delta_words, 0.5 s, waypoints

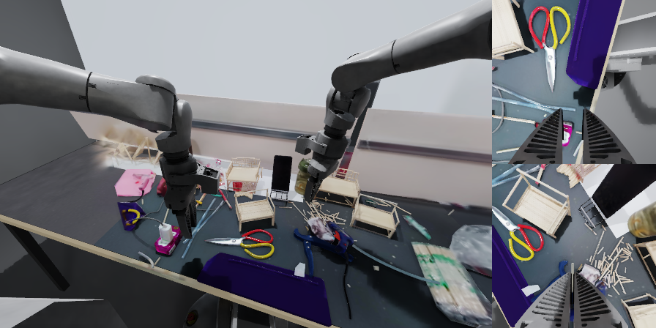R 220 438 527, -9 99 5, 72 3 69, 3. L -158 459 410, 0 100 0, -6 0 -100, 35. Base. Camera 594, 1 50 87, 100 -1 0

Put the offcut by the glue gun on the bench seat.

R left 145 down 24 away 50 tipaway 5 ccw 15 tipleft 2 close 1 L right 0 open 1 B500500500
